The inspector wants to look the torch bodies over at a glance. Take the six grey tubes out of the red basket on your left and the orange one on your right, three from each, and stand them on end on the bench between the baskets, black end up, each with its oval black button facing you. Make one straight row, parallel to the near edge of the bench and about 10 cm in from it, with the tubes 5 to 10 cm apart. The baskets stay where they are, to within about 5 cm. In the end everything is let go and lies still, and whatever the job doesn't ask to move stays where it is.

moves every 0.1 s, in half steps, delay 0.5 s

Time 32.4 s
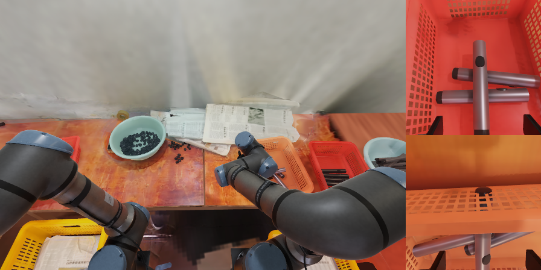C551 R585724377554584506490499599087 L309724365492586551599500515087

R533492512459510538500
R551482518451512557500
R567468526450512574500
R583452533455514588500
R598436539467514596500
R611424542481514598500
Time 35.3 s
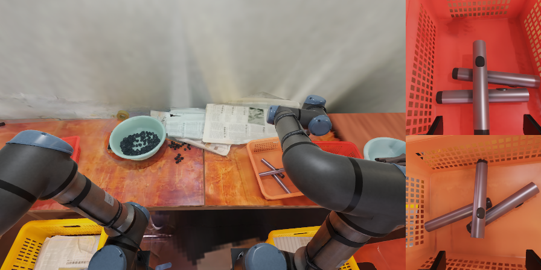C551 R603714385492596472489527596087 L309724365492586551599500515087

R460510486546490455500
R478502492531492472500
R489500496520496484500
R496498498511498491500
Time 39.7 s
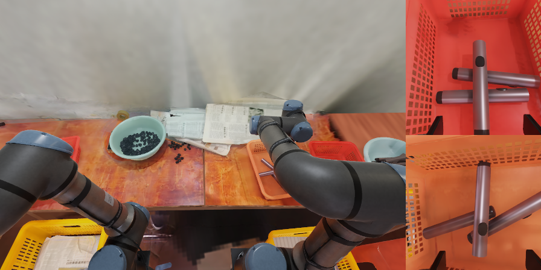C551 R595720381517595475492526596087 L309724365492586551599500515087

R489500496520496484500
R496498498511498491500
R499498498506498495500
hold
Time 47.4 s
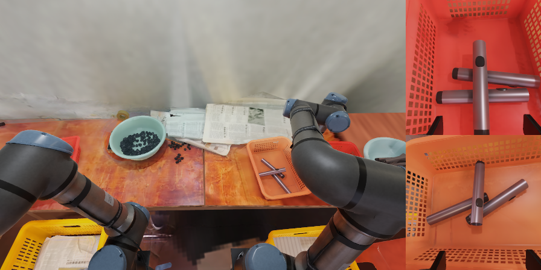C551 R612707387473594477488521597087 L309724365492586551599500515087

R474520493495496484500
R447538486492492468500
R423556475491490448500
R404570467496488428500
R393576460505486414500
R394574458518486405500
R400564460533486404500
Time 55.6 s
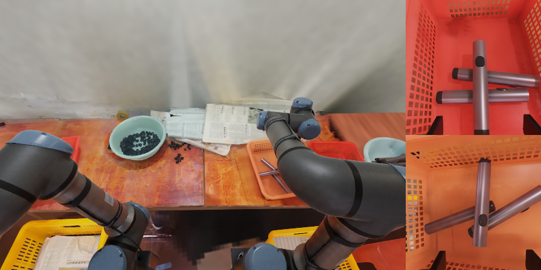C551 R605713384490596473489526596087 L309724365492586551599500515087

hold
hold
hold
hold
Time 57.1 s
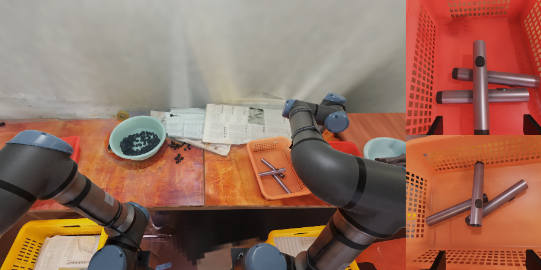C551 R611708387475594476488522597087 L309724365492586551599500515087

R414548464547486408500
R428534471554486420500
R444520478554488436500
R460510486546490455500
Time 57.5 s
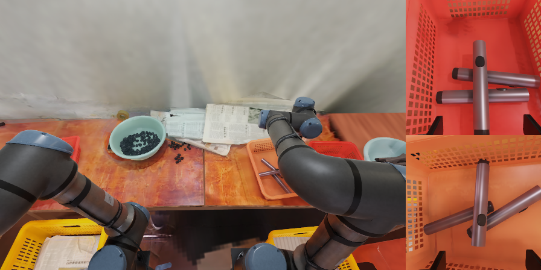C551 R598718383507596473491528596087 L309724365492586551599500515087

R477504490531492472500
R489500496520496484500
R496498498511498491500
R499498498506498495500
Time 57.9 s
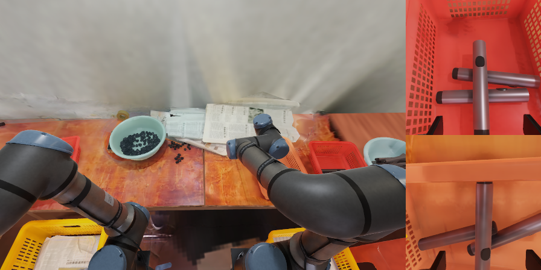C551 R588724379543590491493513599087 L309724365492586551599500515087

hold
hold
hold
hold
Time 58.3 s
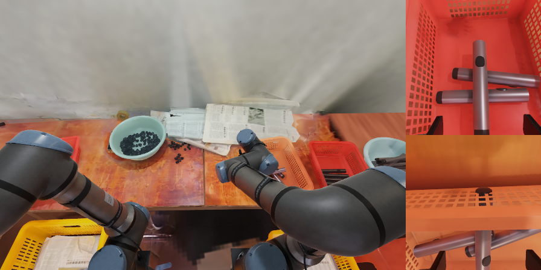C551 R585724378553585503491502600087 L309724365492586551599500515087

hold
hold
hold
R503500503495502504500
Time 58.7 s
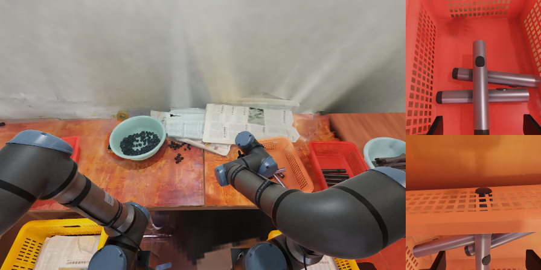C551 R585724377554584506490500600087 L309724365492586551599500515087

R511500504486504511500
R519498508473506524500
R533492512460510540500
R549482519451512557500
R567468526450512574500
R583452533455514588500
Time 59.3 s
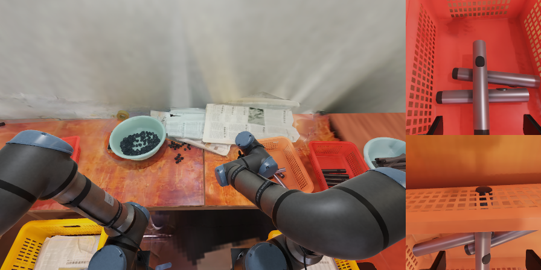C551 R585724378554584505490500600087 L309724365492586551599500515087

R598436539467514596500
R610424540481514598500
R614418539495514592500
R607422534505514579500
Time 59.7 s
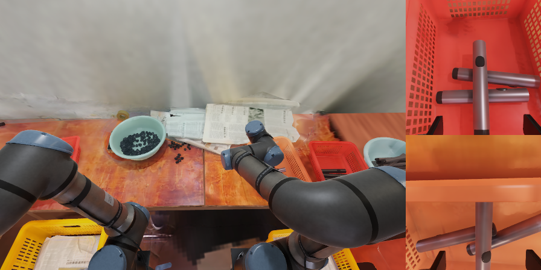C551 R590723379538592487493517598087 L309724365492586551599500515087

R588436526507512559500
R561456518507508538500
R536474509505504522500
R518488506504502512500
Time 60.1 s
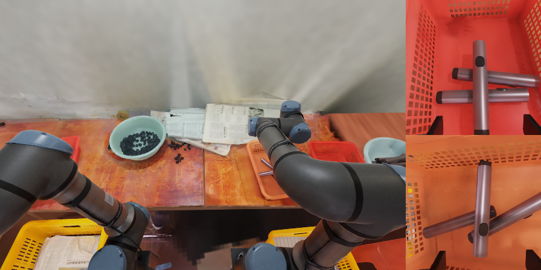C551 R601715383499596473490527596087 L309724365492586551599500515087

R508494504502502506500
hold
hold
hold
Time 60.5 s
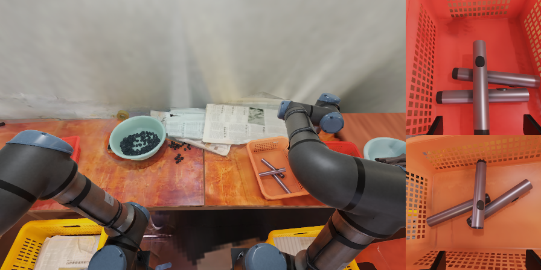C551 R611708386476594476488522597087 L309724365492586551599500515087

hold
hold
hold
R492506499499498496500
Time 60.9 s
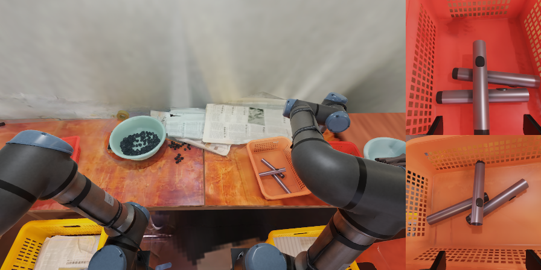C551 R612707387474594477488521597087 L309724365492586551599500515087

R472520494495496484500
R447540486492492468500
R421558476491490448500
R401570467496488428500
R393576460505486414500
R394574458518486405500
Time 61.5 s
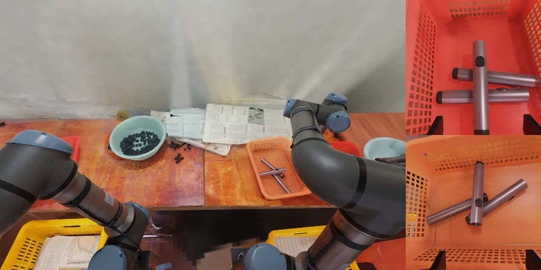C551 R612708387474594477489521597087 L309724365492586551599500515087

R403564460533486404500
R415550466547486408500
R429534473554486420500
R444520478554486436500
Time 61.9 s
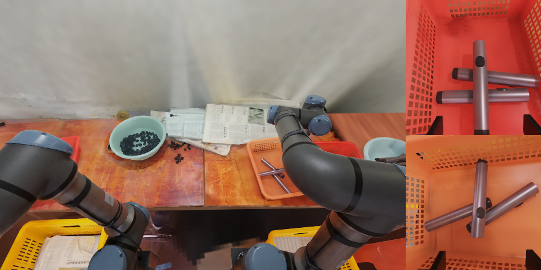C551 R602715384497596472490527596087 L309724365492586551599500515087

R460508486545490454500
R475502492531492472500
R486500496520496484500
R496498498511498491500
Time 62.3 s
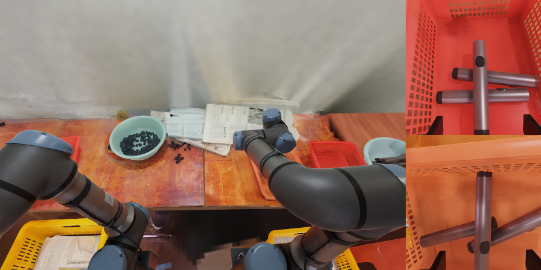C551 R590723379536592485493518598087 L309724365492586551599500515087

R499498498506498495500
hold
hold
hold
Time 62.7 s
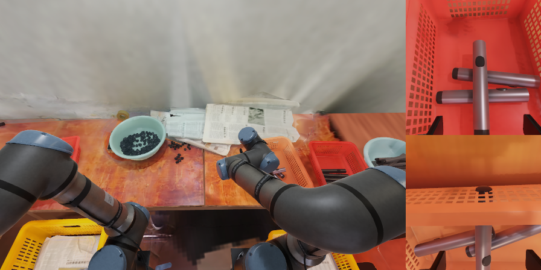C551 R585724378552585503491502600087 L309724365492586551599500515087

hold
hold
hold
hold
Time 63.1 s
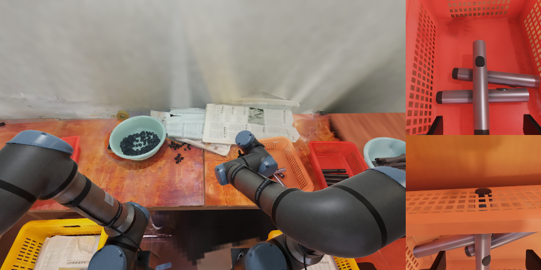C551 R585724377554584505491500600087 L309724365492586551599500515087

hold
R501500502495502504500
R511500504486504511500
R521498506472506523500
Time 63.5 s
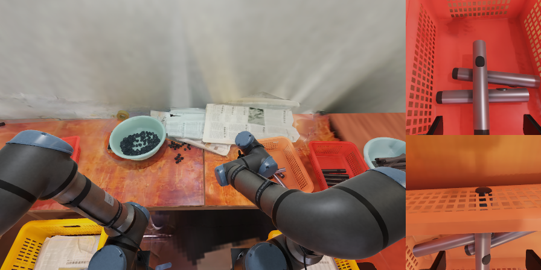C551 R585724377554584506490500600087 L309724365492586551599500515087

R534492514460510540500
R551482518451512557500
R567468526451512573500
R583452533455512588500
R598436539467514596500
R610424540481514598500
R614418539495514592500
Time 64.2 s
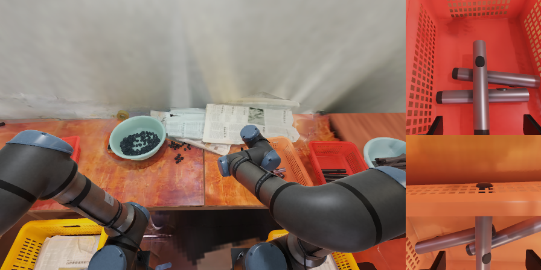C551 R588723378545589493493512599087 L309724365492586551599500515087

R607422534505514579500
R588436526509512559500
R561456518509508539500
R536474509505504522500
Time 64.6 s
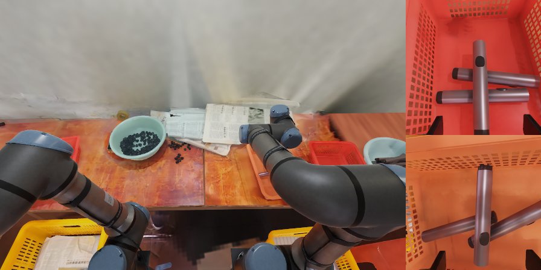C551 R596719382515596475491526596087 L309724365492586551599500515087

R518488506503502510500
R507496502
hold
hold
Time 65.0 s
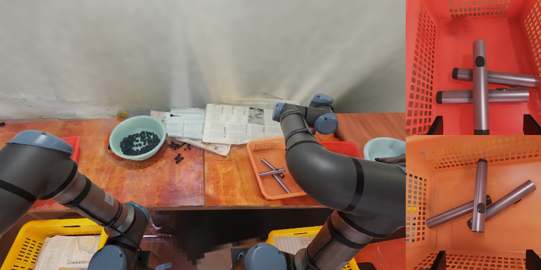C551 R610709386478594475488523597087 L309724365492586551599500515087

hold
hold
hold
R492506499497500497500
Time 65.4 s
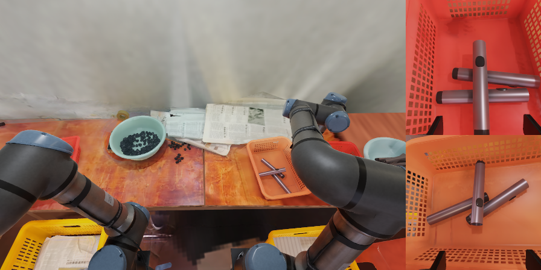C551 R612707387474594477488521597087 L309724365492586551599500515087

R472520494496496485500
R447538486492494468500
R421556476491490448500
R402570468496488428500
R393576460505486414500
R395572459518486405500
R403562460533486404500
R414548464547486408500
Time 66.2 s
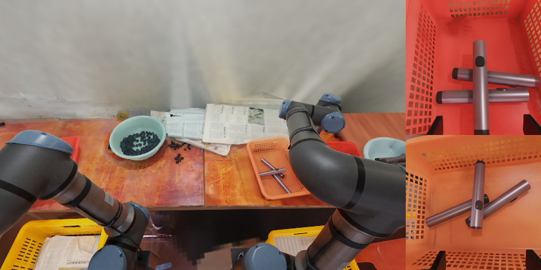C551 R608711386481595474489524596087 L309724365492586551599500515087

R428532471554486420500
R444520478554486436500
R460510486545488454500
R477504493533492471500
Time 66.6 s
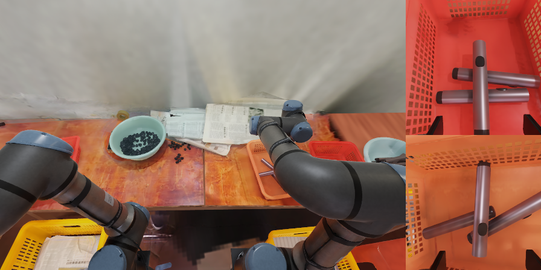C551 R595720381517595476492526596087 L309724365492586551599500515087

R489500496520496484500
R496498498511498491500
R499498498505498496500
hold
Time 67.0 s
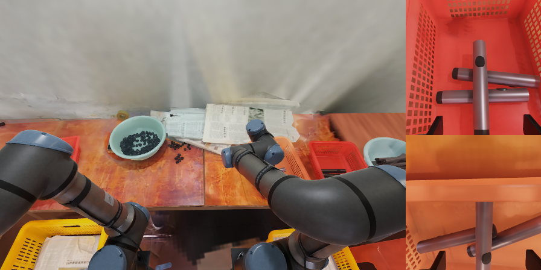C551 R586724378548588497492508599087 L309724365492586551599500515087

hold
hold
hold
hold
